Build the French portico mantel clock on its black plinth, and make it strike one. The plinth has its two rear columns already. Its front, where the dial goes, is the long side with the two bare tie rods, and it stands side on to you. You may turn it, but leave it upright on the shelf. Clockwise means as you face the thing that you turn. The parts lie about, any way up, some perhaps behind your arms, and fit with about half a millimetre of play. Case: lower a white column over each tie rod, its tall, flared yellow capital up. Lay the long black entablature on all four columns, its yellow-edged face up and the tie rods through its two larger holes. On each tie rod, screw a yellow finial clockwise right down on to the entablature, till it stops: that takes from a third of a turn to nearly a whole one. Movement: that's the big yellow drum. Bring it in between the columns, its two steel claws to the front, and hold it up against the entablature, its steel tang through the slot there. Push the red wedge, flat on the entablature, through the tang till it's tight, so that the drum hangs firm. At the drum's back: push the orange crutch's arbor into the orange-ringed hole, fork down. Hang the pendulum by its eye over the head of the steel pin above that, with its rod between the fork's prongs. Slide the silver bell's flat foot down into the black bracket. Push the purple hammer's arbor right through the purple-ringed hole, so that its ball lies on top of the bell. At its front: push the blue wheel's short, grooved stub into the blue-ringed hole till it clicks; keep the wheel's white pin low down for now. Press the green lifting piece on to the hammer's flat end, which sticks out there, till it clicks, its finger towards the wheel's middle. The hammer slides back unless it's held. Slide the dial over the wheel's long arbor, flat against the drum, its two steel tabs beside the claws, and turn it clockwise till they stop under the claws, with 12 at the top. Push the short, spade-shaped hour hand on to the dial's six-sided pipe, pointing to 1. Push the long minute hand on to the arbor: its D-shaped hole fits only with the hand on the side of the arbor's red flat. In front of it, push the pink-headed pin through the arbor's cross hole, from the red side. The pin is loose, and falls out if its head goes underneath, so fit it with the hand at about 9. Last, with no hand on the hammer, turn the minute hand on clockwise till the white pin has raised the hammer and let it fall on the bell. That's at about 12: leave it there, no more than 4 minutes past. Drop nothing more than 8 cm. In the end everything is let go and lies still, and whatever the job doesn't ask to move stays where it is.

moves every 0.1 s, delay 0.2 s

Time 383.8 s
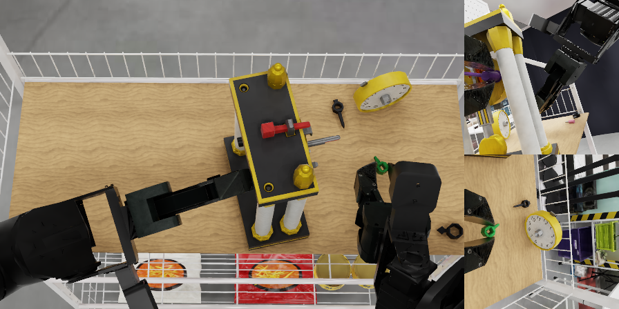C570 R554741334506561579600501492015e597699214 L515716323594496533495596529013e419663246

R501506486
R501507491
R500508493
R498506494
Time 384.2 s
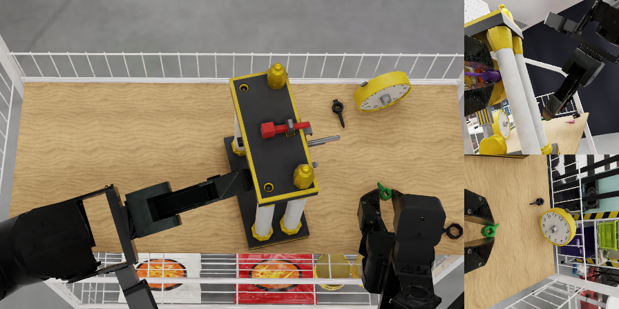C570 R556744326506561579600501491015e600700207 L515716323594496533495596529013e419663246

R498506494
R499505495500500500500
R499506495
R499505496
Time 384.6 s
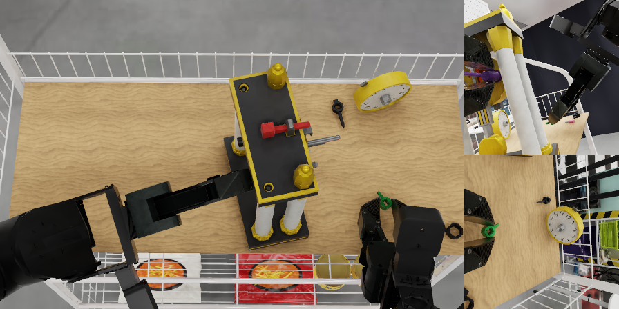C570 R556746324507561579600501491015e601700205 L515716323594496533494596529013e419663246

R499504497
R499501498
hold
hold
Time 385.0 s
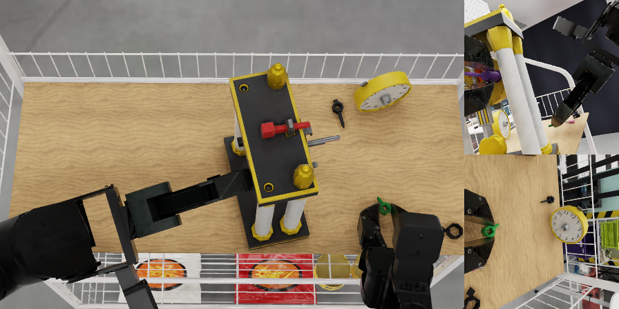C570 R556748323507561579600501491015e601700203 L515716323594496533494596529013e419663246

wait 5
R500503500
R500506500
R499509500
R499506500
R499505500
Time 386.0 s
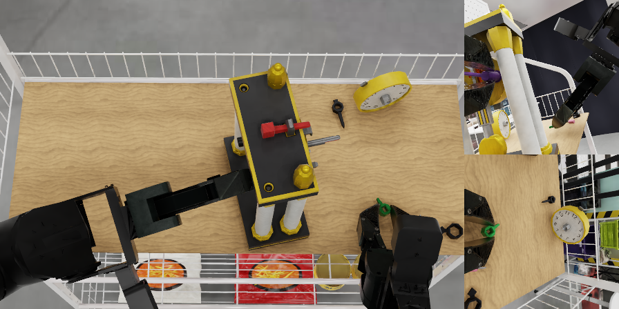C570 R556749323507560579600501491015e601701203 L515716323594496533494596529013e419663246

R499504500
R499505499
R499505500
R499504500
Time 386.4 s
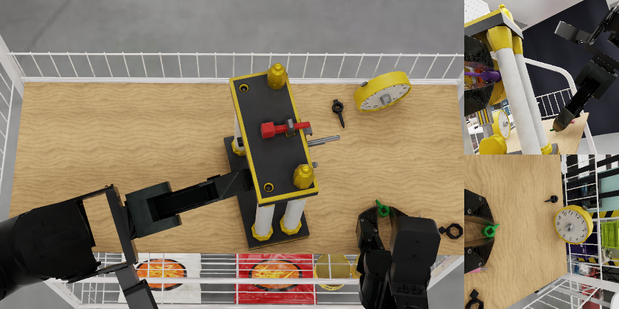C570 R556751323507560579600501491015e601701203 L515716323594496533494596529013e419663246

R498502500
R499502499
R499502499
R499502499
R499502499
R499502499
R499502499
R499502500
R500500500
hold
R500499500
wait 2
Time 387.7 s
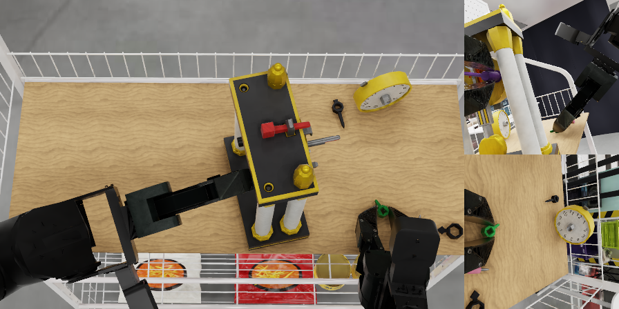C570 R556751323507560579600501491015e600701203 L515716323594496533494596529013e419663246

hold
R500499500500500500514
R501499500501500500509
R501499501501500500506
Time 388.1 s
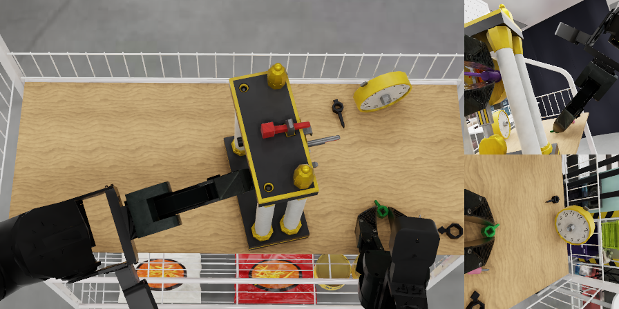C570 R556751323506561579600501491016e600701203 L515716323594496533494596529013e419663246

hold
R500498501
R500498501
R500496499
R500495496
R499489488
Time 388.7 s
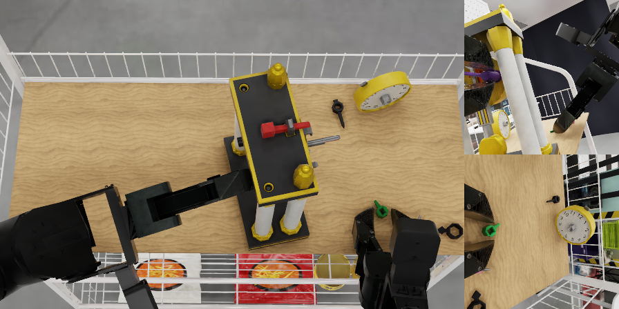C570 R556751322506560579600501491023e601701202 L515716323594496533494596529013e419663246

R499483482
R498483484
R499487488
R500493494
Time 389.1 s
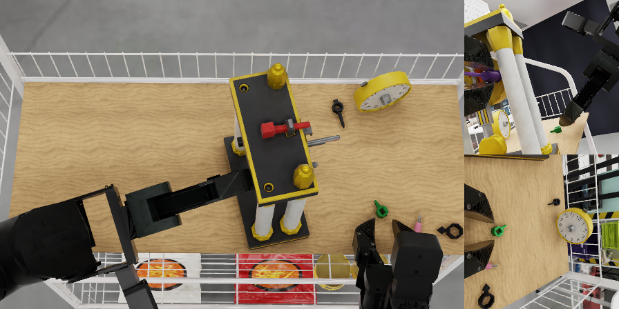C570 R555747317506561579600501492023e603700199 L515716323594496533494596529012e419663246

R501496499
R502497501
R502498502
R501498502
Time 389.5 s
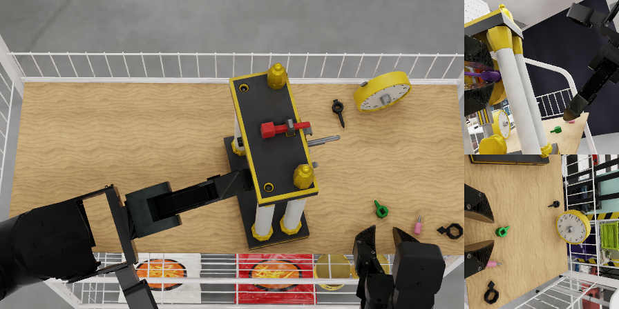C570 R555745314506561579600501492023e603701197 L515716323594496533494596529012e419663246

R501498501
R501498501
R501498502
R501498502
R501498501
R501498501
R501498502
R501498502
R501498501
R501498501
R501498502
R501498502
R501498501
R501498501
R501498502
R501498502
R501498501
R501498501
R501498502
R501498502
R498494497500509499512
R494491493500517499512
R490494498501511501509
R497500505501505501500
R504503508501504499500
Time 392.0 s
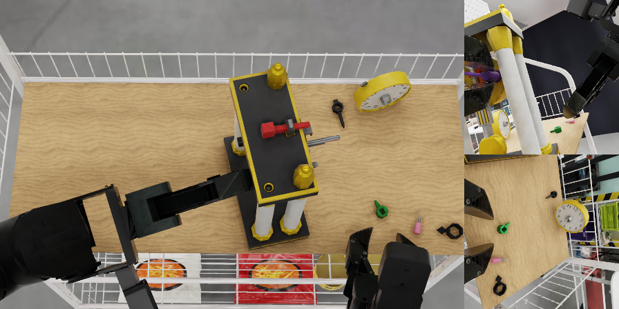C570 R554744312517561578598500478033e597703197 L515716323594496533494596529012e419663246

R501502508501503499500
R500502505
R501499503
R501498502
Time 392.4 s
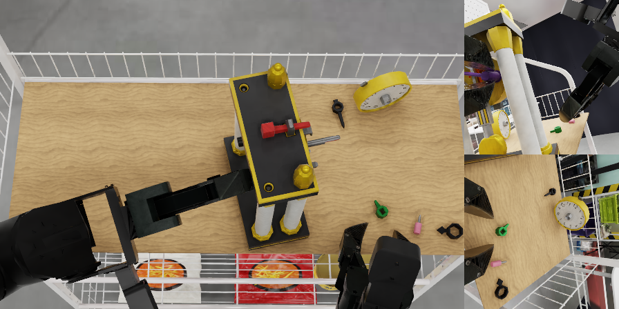C570 R554745314521560577596500474035e593705198 L515716323594496533494596529012e419663246

R501497502
R501497502
R501497502
R501497502
R501497502
R501498501
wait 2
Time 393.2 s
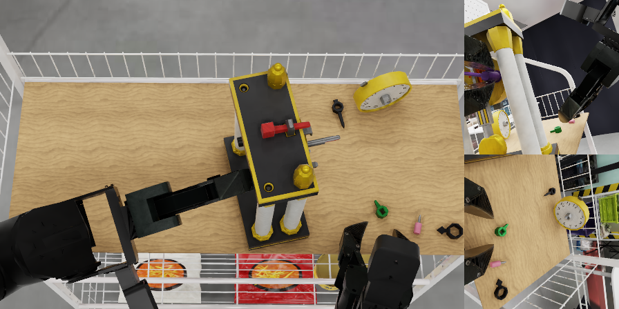C570 R554745315521560577596500473035e592705199 L515716323594496533494596529012e419663246

hold
R503505508500501501500
R505511514
R506512515
R504512513
R503508510
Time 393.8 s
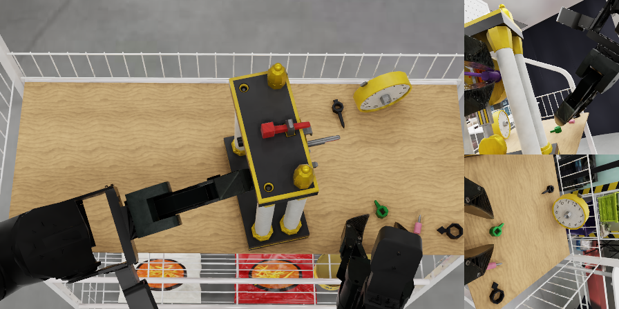C570 R555748318521560577596501473035e592705200 L515716323594496533494596529012e419663246

R502506507
R501504505
R500503503e504497507
R499502502e505497506
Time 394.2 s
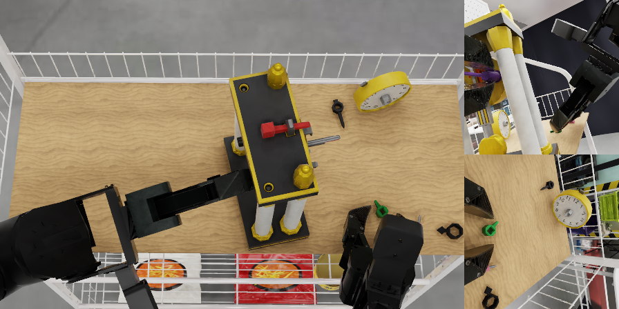C570 R556751322522560577596501472035e591704203 L515716323594496533494596529012e419663246

R500502501
R499502500499500500474
R500502500499500500474
R500501500500500500481
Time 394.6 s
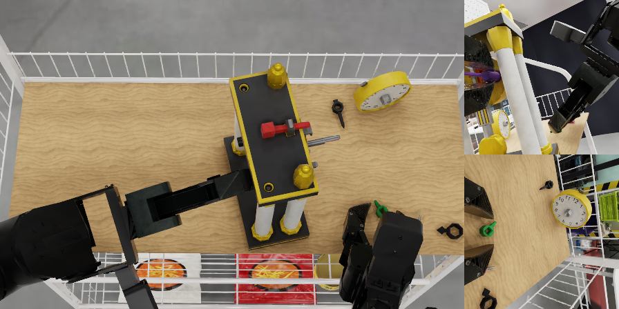C570 R556751323522560577596501472032e592704205 L515716323594496533494596529012e419663246

R499502500500500500494
R499502499500500500495
R499502499500500500495
R498497498499500500504
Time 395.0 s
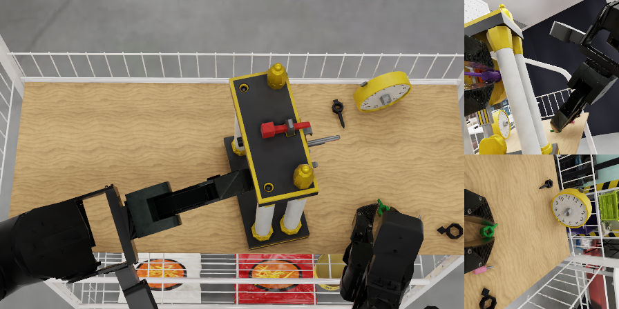C570 R556751323522560577596501472015e592704205 L515716323594496533494596529012e419663246

R497493496
R497483495
R497477493
R498485496
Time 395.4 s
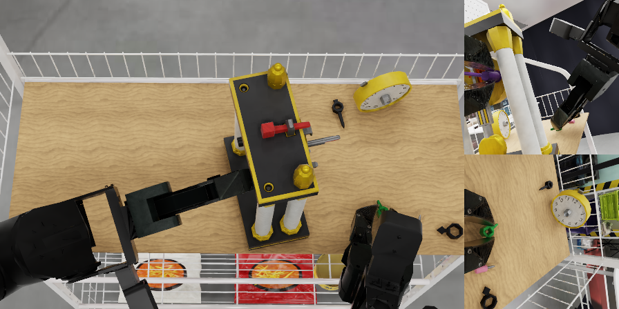C570 R556749322522561576596500472015e592704205 L515716323594496533494596529012e419663246

R499495499
hold
hold
hold
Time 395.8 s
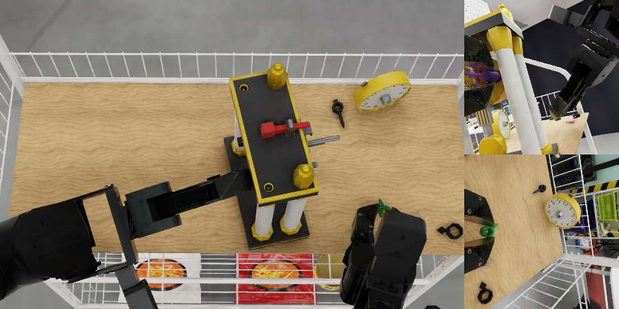C570 R555744321522560576596500472015e594703204 L515716323594496533494596529012e419663246

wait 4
R500494501501498500500
R500487502501496500500
R501494505502491501500
R501503508503486501500
R504509504502491500500
R502510501501497500500
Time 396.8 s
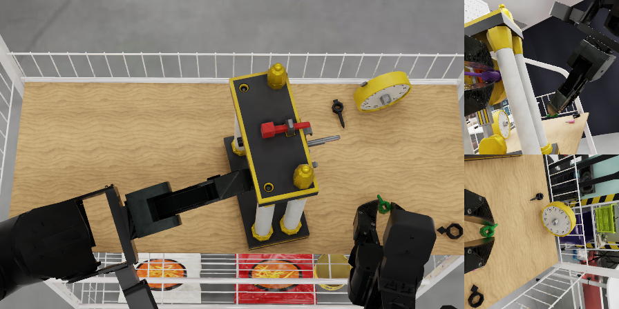C570 R555742322513559580598502482015e598702204 L515716323594496533494596529012e419663246

R499510499
R500509500499499500500
R500509501500498500500
R500508501
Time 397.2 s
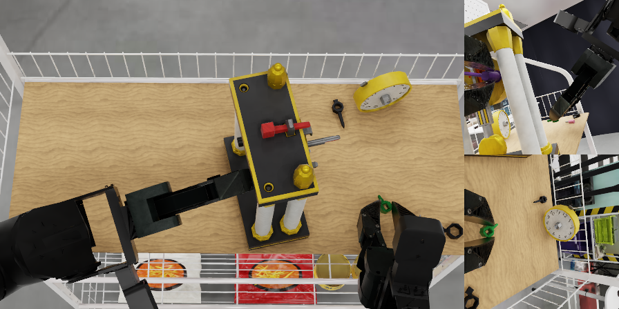C570 R556745323508558581599503488015e602700203 L515716323594496533494596529012e419663246

R501507500
R499504500
R499502500
hold
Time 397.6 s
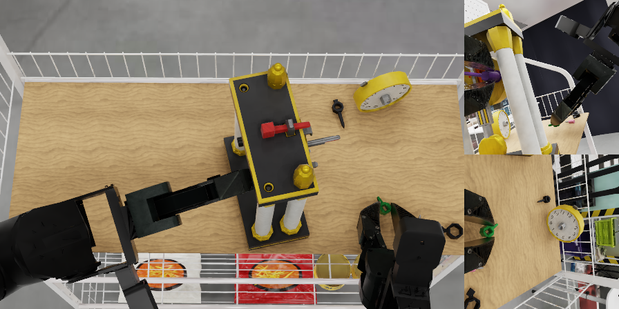C570 R556747323507558581599503489015e602700203 L515716323594496533494596529012e419663246

hold
R498504500
R498506500
R499508499499499500500
R499506499
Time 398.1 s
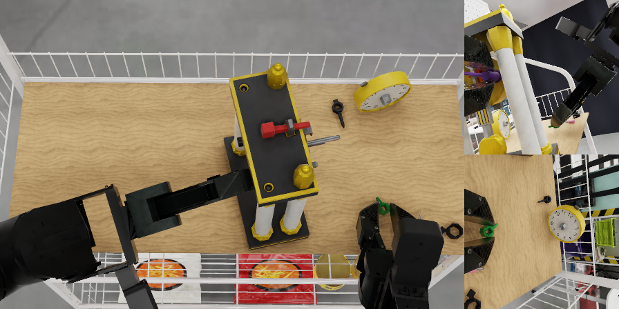C570 R556748323507558581599503489015e602700203 L515716323594496533494596529012e419663246

R500505500
R500504500
R500504500
R500504500
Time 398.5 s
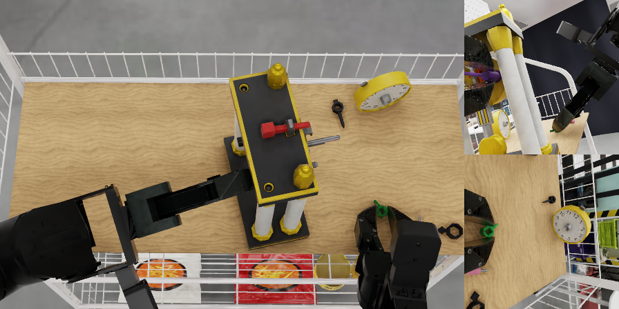C570 R556751323507559581599503490015e602700203 L515716323594496533494596529012e419663246

R500503500
R500503499
R500500500
hold
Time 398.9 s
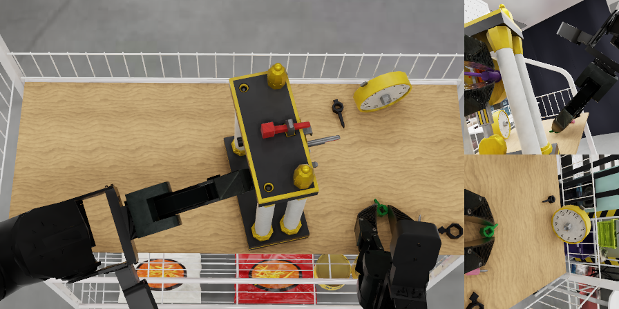C570 R556751323506558581599503490015e601700203 L515716323594496533494596529012e419663246

hold
hold
hold
R500500500500500500514
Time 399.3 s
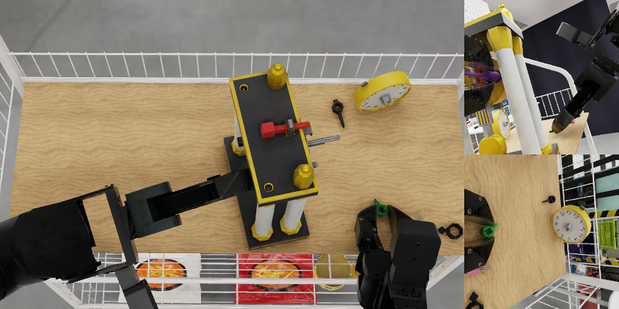C570 R556751323506558581599503490015e601700203 L515716323594496533494596529012e419663246

R500500500501500500509
R500500500501500500506
hold
hold
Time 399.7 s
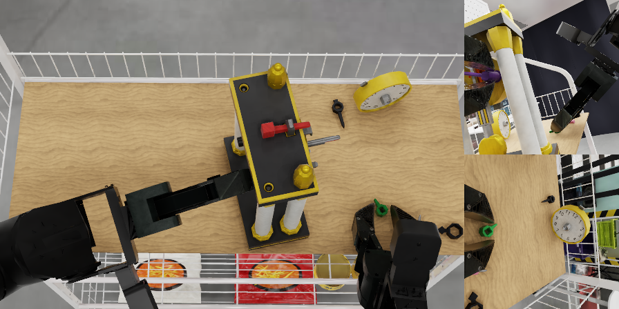C570 R556751323506558581599503490023e601700203 L515716323594496533494596529012e419663246

hold
R500499497
R500497495
R499490487
R498484480
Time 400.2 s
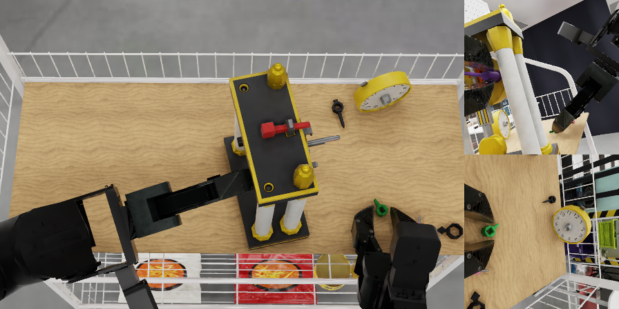C570 R556751323506558581599503490023e602700202 L515716323594496533494596529012e419663246

R497485482
R497488487
R499494493
R500497498
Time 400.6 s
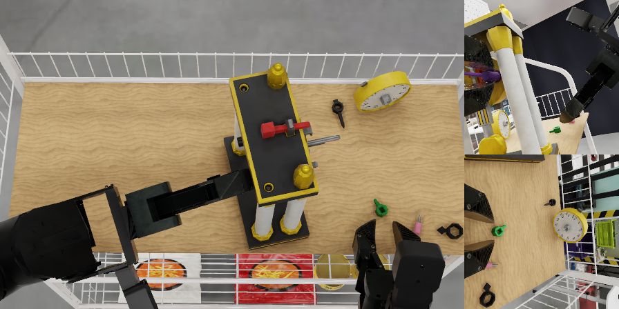C570 R555746316507558581599502490023e605700198 L515716323594496533494596529012e419663246

hold
hold
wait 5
R497498497499506500512
R495496495498511499512
